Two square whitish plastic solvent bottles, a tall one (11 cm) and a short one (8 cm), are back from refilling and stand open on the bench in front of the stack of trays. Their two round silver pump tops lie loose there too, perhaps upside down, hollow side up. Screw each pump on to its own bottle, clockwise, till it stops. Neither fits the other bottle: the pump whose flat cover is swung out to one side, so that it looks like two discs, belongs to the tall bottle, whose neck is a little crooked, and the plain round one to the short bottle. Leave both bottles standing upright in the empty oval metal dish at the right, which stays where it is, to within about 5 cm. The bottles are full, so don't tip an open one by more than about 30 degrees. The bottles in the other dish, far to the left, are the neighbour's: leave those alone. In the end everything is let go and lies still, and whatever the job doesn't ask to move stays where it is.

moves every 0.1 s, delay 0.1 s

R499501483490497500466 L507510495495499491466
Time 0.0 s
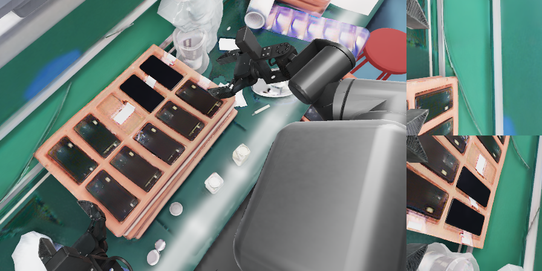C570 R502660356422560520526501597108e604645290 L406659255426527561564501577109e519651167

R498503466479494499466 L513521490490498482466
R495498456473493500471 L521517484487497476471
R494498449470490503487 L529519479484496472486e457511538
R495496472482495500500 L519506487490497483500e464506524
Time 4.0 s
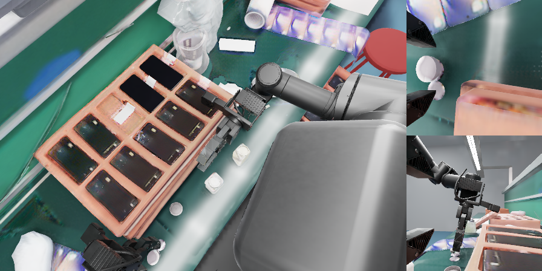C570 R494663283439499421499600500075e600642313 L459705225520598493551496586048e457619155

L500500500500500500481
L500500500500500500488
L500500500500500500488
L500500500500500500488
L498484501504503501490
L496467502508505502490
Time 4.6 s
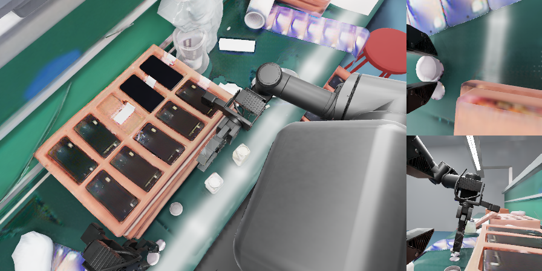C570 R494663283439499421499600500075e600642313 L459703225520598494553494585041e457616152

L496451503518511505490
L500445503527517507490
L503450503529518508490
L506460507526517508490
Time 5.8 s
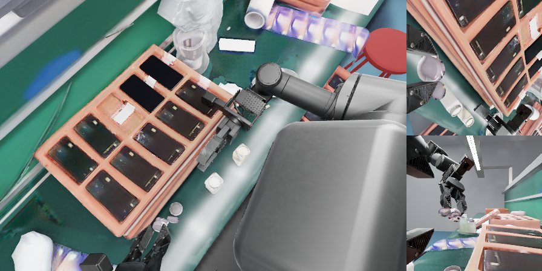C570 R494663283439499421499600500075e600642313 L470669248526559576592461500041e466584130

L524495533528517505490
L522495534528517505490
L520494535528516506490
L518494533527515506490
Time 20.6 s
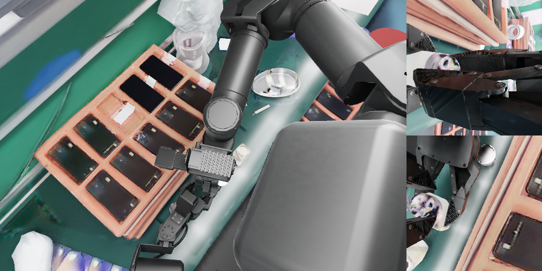C570 R504681281503600502538497592042e538596352 L508694288554538575582498442043e475638160

R504500499499536500490e504509500 L504497501
R504500498499532500490e498505498 L504498501
R503500499499525500490 L503498501
R502501498499521500490 L502498500
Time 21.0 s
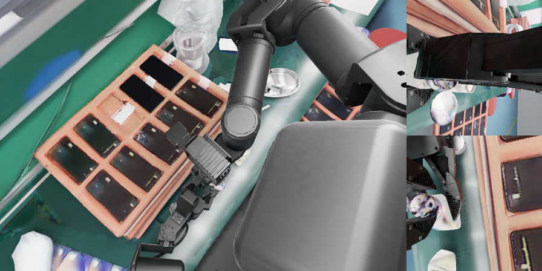C570 R504681282503600500577498564042e540600352 L508693288555537575581498442043e475638160

R502501497499511500490
R502501496e496497499
R501501497e496495500
R500500497 L499499501
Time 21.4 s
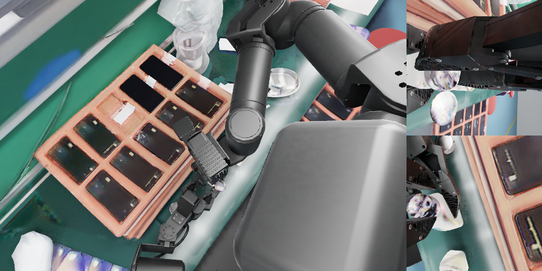C570 R505681282503600500583497555042e540601351 L509693288555537575581498441043e475638160

R500500497
R500500497
R500501497
R500501497
R500500497 L499499501500500500534
R500500497 L499499501500500500534
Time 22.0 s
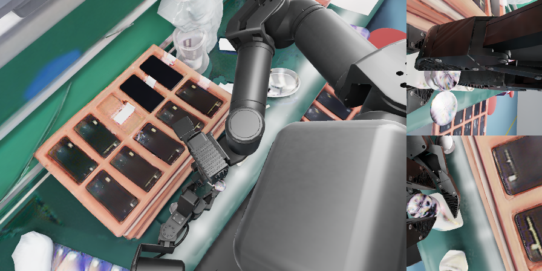C570 R504681282503600499583498555042e540599352 L510691289556535575581498441048e475637159

R502483501498501502490 L487500484498499501527
R503467503496502503490e511473513 L476498468497498501511
R503452509494503505490e525466519 L472493465488489499500
R501445516495504507490 L473492467478479497500
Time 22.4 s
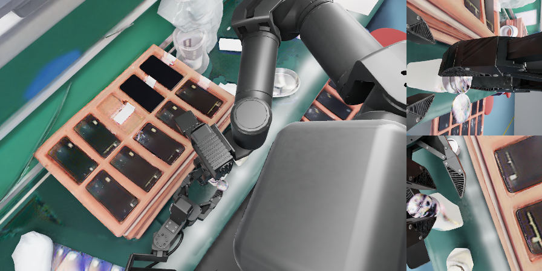C570 R506670283500600494584503553042e550593355 L502688281550540577585494448076e473632153

R511461536495504507490 L480490471475477497500
R521478555495503506490 L484492475474476497500
R529491568496505504490 L484492478475475496500
R528496570497505504490 L483493482477477497500
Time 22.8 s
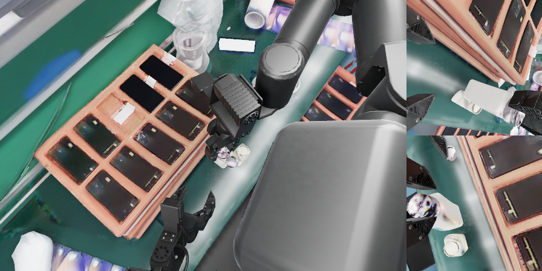C570 R514660300492599486585515551042e581583359 L494684271524566571596476489076e471627147

R516500546499505501490 L488496489485487499500e509522517
R518501545499506501490 L486498490485485498500e509527527
R528502554497503503490 L481503483477477497500
R537506569499508502490 L477508483472473496500e488516539
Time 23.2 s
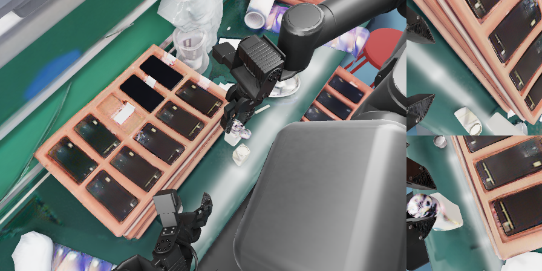C570 R525660320488598482586519547042e610577349 L490682267511581558595474518076e472634156

R541508567500509501490e539476470 L474512482468470495500e478508540
R546512561500509500490e527473474 L473521482464467494500e468498541
R554516559500508498490 L473528482462467493500e443471542
R555518555500509498490 L478527486470475495500e438457538
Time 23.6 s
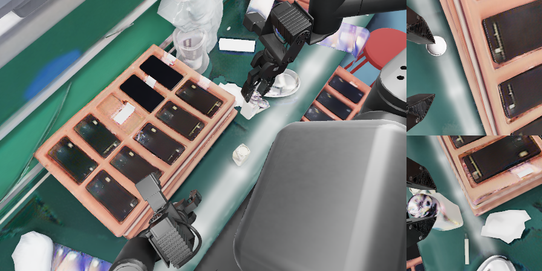C570 R543665344484597483590522539042e624571337 L483687263503597525576482563076e464633169

R554518555500510499490 L474523487475481500500e449456534
R554517553500509499490e503488495 L480514491485490502500
R554517554500509499490e497489501 L489507496493495502500
R551515549500508498490 L495505496497498500500
